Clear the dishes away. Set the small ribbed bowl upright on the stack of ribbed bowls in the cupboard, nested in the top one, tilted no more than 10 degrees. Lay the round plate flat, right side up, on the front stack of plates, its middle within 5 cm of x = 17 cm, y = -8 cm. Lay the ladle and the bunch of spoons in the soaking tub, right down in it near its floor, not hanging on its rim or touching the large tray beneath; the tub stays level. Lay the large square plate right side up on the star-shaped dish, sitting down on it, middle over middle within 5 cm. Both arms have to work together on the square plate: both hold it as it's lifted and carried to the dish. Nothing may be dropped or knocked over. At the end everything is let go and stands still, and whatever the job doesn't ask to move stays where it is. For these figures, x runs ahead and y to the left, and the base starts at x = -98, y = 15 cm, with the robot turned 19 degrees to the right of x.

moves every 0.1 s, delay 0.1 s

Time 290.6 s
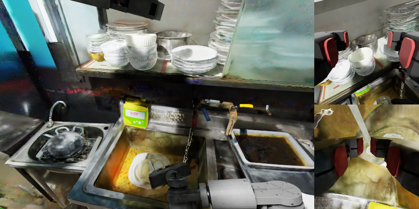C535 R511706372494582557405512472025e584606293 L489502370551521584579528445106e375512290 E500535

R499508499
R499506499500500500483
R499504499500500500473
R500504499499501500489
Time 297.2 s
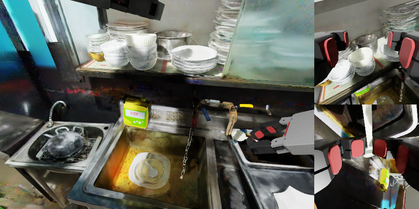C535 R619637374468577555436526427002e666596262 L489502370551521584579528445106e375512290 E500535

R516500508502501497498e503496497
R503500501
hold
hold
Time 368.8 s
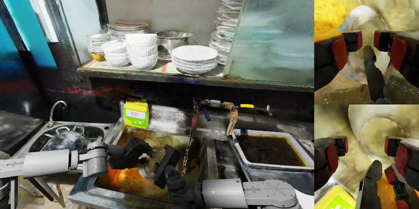C535 R509702391493570571447557437106e580605292 L489701388539580545576444533032e390596301 E500535

L500500500500500500507
L500500500500500500509
hold
L500499501500500500515
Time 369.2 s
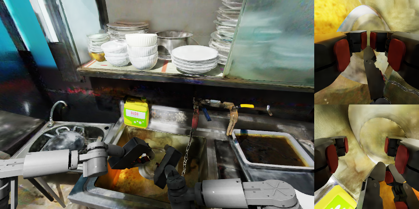C535 R509702391493570571447557437106e580605292 L489701388539580545576444533029e390596301 E500535

hold
hold
L500500500500500500522
hold
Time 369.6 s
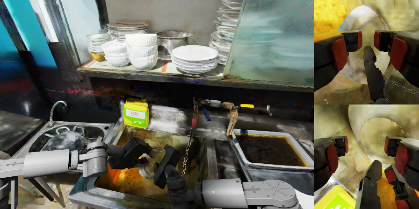C535 R509702391493570571447557437106e580605292 L489701388539580545576444533031e390596301 E500535

L500500500500500500508
L500500500500500500510
hold
L500500500500500500514
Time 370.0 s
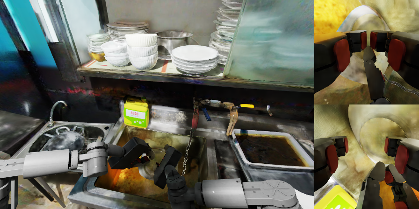C535 R509702391493570571447557437106e580605292 L489701388539580545576444533030e390596301 E500535

hold
hold
L500500500500500500517
hold
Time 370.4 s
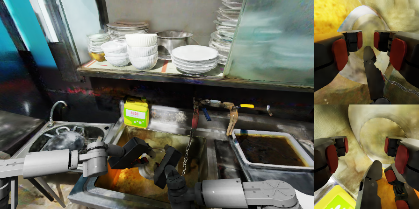C535 R509702391493570571447557437106e580605292 L489701388539580545576444533031e390596301 E500535

L500500500500500500508
L500500500500500500509
hold
L500500500500500500515
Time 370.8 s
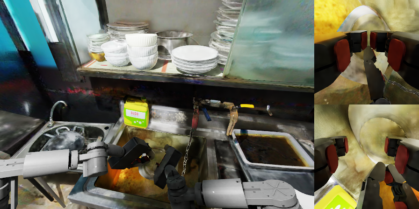C535 R509702391493570571447557437106e580605292 L489701388539580545576444533029e390596302 E500535

hold
hold
L500500500500500500519
hold
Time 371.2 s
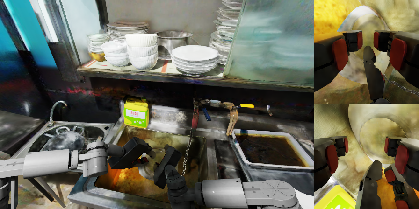C535 R509702391493570571447557437106e580605292 L489701388539580545576444533031e390595302 E500535

L500500500500500500505
L500499500500500500508
hold
L500500500500500500515
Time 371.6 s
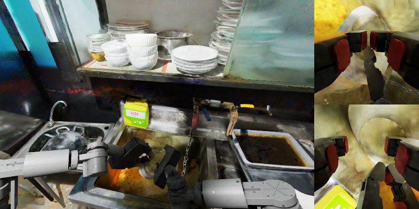C535 R509702391493570571447557437106e580605292 L488701388539580546576444533040e390595302 E500535

hold
hold
L500500500500500500518
hold
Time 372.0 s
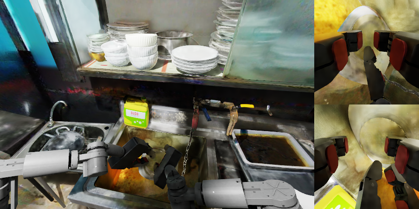C535 R509702391493570571447557437106e580605292 L488701388539580546576444533036e390595302 E500535

L500500500500500500508
L500500500500500500510
hold
R495497503500498497500 L499497499500500500514
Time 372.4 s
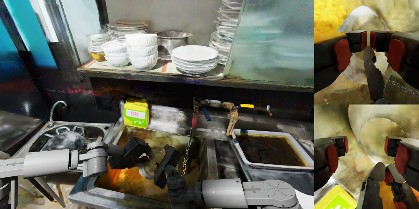C535 R509702391493570571447557437106e579604292 L489701388539580546576444533029e390595302 E500535

R491495505500495494500 L499494498
R491495504500496495500 L500494499
R490496504500496496500 L499494500500500500516
R489495506500495494500 L498493499
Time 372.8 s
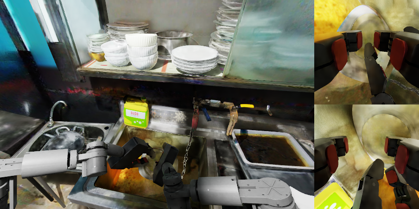C535 R507701394494571570456561435106e575602292 L488699387539580545577445532031e389595302 E500535

R491495505500496495500 L499494499500500500505
R494501501 L498492498500500500534
R498508500 L498488497500500500523
R500508500 L498488498500500500507
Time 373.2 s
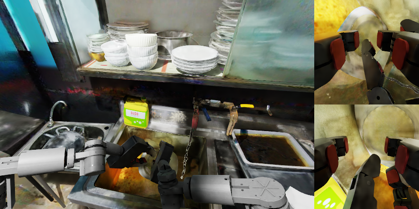C535 R504700395494571570461563433106e570600291 L488696386539580545577445532062e387593302 E500535

R499507497 L498488497500500500533
R497506495 L497488496499500500529
R497507494 L497487496499499500509
R497504496 L498487494499499499514
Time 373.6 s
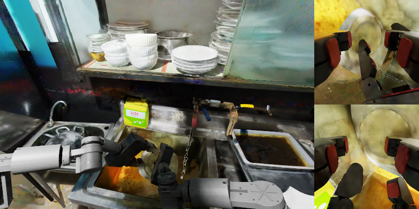C535 R504703394495571571461564433106e569601289 L487691385539581545577445533089e384591303 E500535

R499501497 L499488491498500499519
R500501496 L498489492497499499505
R500501497499499501500 L499489492497499499500
R499500497 L499489491498500499500
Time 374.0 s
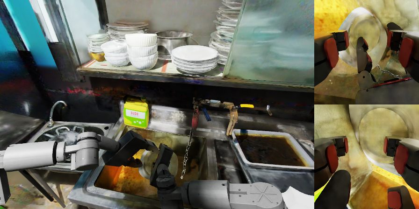C535 R503703393494571570461563433105e569602289 L486686381540582542575445536106e382589303 E500535

R500500498 L499489491498500498500
L498493495
R500501498 L499494493497499499500
R500501496499500501500 L500493489496499499500
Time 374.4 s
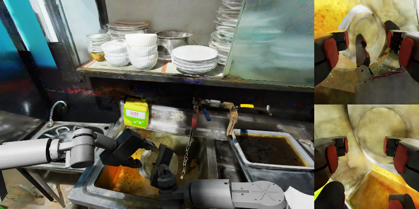C535 R503703392493571570461563433105e571602290 L486683378541582540574445538106e379587303 E500535

R500500496 L500492488496499498500
R500500497499499500500 L499492489497499498500
R499500497 L499492489496499498500
R500500498 L500495493
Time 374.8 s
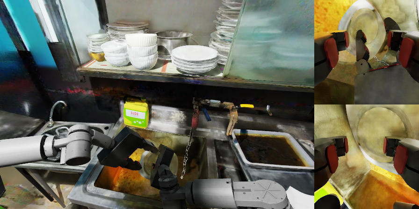C535 R503703391492572569461562432105e572602291 L486680374543583536572445541106e378585303 E500535

R500501498499500501500 L499494493498499499500
R500501497 L500493490497499499500
R500500497 L499492488496499499500
R500500496499499501500 L499491488496499498500
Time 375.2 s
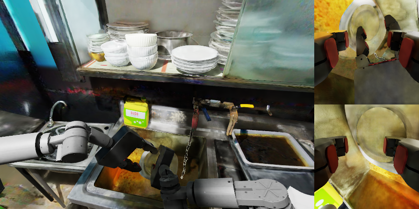C535 R503703390492572569461561431105e573602291 L486677370544584533571445544106e376584303 E500535

R500501496 L500492488496499498500
L500495493
R499500494498499501500 L500498497
R498501488497498501500
